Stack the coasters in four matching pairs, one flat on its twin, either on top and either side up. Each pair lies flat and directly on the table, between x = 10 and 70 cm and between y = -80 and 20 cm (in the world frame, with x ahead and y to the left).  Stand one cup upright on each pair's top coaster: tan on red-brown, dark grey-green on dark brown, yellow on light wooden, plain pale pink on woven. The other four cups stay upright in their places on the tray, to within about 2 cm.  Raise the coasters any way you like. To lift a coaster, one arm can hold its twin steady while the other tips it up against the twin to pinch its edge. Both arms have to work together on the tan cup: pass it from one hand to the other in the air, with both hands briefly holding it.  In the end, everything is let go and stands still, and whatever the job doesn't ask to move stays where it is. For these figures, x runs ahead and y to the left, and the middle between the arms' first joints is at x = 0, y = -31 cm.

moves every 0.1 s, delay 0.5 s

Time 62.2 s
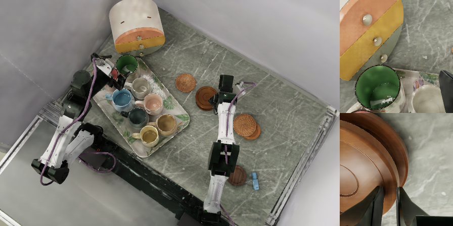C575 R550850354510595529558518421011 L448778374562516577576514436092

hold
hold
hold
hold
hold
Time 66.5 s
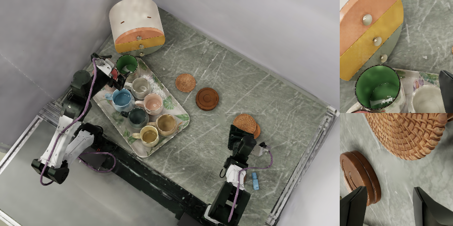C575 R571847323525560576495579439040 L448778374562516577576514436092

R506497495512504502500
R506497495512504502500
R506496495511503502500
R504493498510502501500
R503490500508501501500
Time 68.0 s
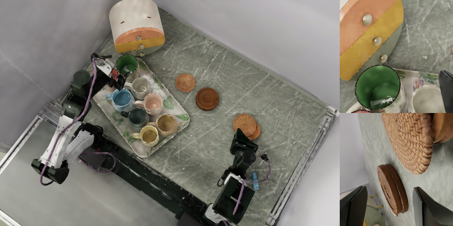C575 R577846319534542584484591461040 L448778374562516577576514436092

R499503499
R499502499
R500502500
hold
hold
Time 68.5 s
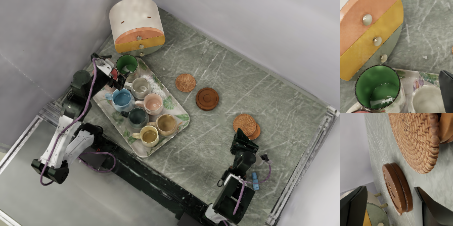C575 R577845319534540585485592463040 L448778374562516577576514436092

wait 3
R500507500
R500515500
R500520500
R500519500
R501510502503500498500
R502503504504500497500
R504499506504500497500
R504499508502500498500
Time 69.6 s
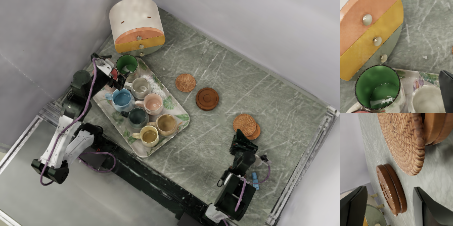C575 R576851318533544584483590460040 L448778374562516577576514436092

R505499510
R506499514
R508499516
R507499516
R506499516
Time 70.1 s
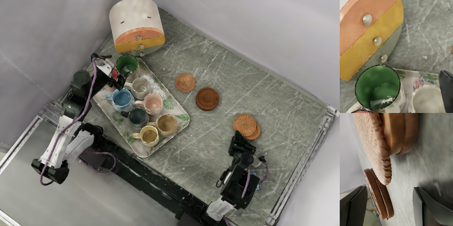C575 R577855319533542585484591462040 L448778374562516577576514436092

R505499516
R504500513
R503500509
R502500506
R501499505
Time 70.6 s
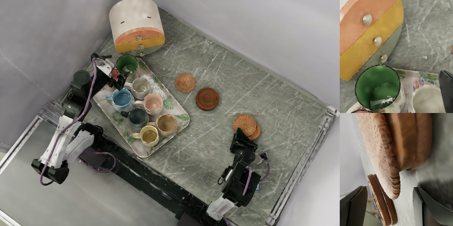C575 R579855323533541585484591462040 L448778374562516577576514436092

R501499505500501500460
R502499504500501500460
R502499503500501500475
R501507497497501501493
R500510494496501502494
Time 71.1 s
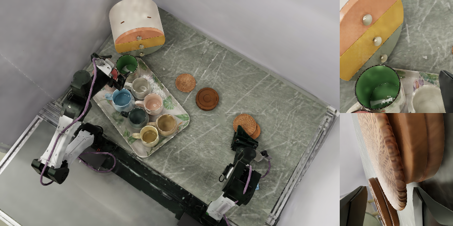C575 R579855325533541585484591462040 L448778374562516577576514436092

R500510494497501502494
R500510494497501502494
R499509494497501502494
R499509495497501502494
R498501493497501502494
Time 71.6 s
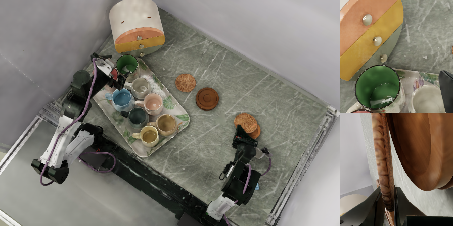C575 R580852327533538587486593465007 L448778374562516577576514436092

R498492492497501502494
R496480490497501502494
R495469490497500502494
R495464493
R496461496
R499466501504498498495
R501470504507498497495
R503473507508498496495
R504473509509498495495
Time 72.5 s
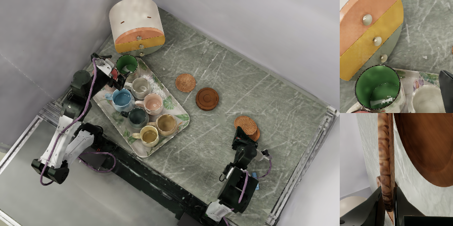C575 R579849324533545583482589459006 L448778374562516577576514436092

R504473509509498495495
R504473509509498495495
R503473509509498495495
R503474508509498495495
R502478508508499496495
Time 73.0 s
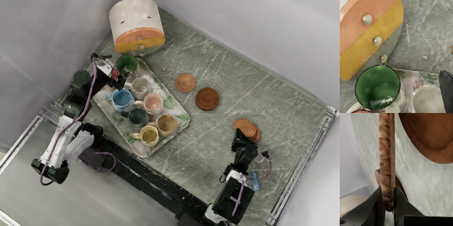C575 R578847322532549581480587455006 L448778374562516577576514436092

R502484507506499497495
R501490506504499498495
R500494504
R500496503
R500499502
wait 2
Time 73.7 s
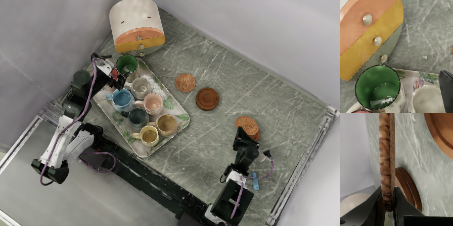C575 R579842323534542584483591461006 L448778374562516577576514436092

R499502500
R499503499
R499503499
R499503499
R499503499
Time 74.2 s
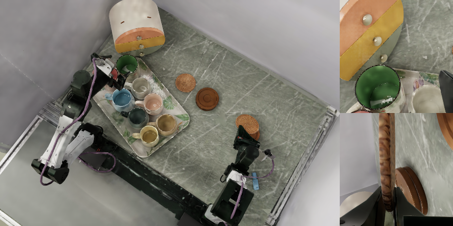C575 R579840324534540585485592463006 L448778374562516577576514436092

R499503499
R499503499
R492498506498499501495
R485494512498498501495
R476491520497497501495
R469487526498496501495
R470488525497497501495
R472492525496499501495
R473495524495500501495
R471497526495500501495
R480502519495501501495
R480508519494501501495
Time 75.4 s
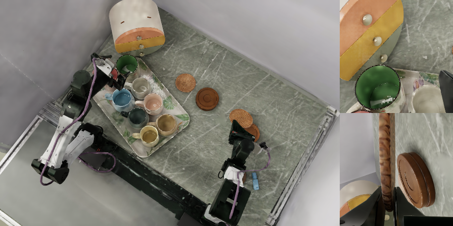C575 R569836332526541588488591461006 L448778374562516577576514436092

R479513519493501501495
R473513524492500501495
R477510519494499501495
R478509520494500501495
R479512520493500501495
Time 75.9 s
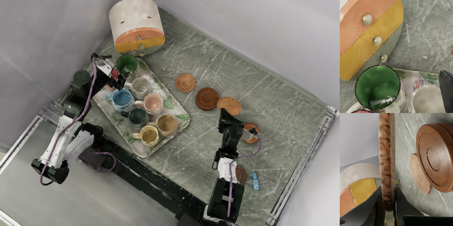C575 R557831343521541589490591461006 L448778374562516577576514436092

R473512526493500501495
R475512519494499501495
R476513518493500500495
R478514519493500500495
R474513526493500500495
